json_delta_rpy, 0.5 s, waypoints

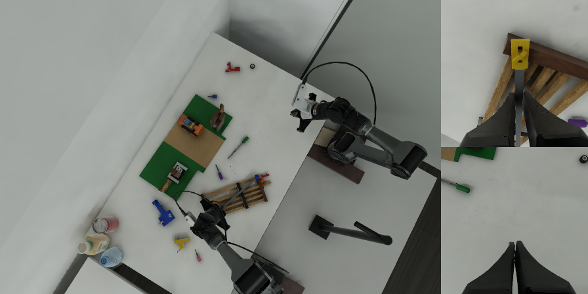R 224 -300 160, 46 6 -88, 14 -99 1, 0. L 287 140 32, -10 -30 -95, 95 -33 0, 7. Camera 291 131 1440, 8 -14 -99, -86 -50 0

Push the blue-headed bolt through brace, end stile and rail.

{"right": {"position": {"x": -0.7, "y": -0.4, "z": -0.2}, "rotation": {"roll": 0.4, "pitch": -0.1, "yaw": 0.3}}, "left": {"rotation": {"roll": 0.1, "pitch": -0.2, "yaw": -0.1}, "grip": 0.25}}
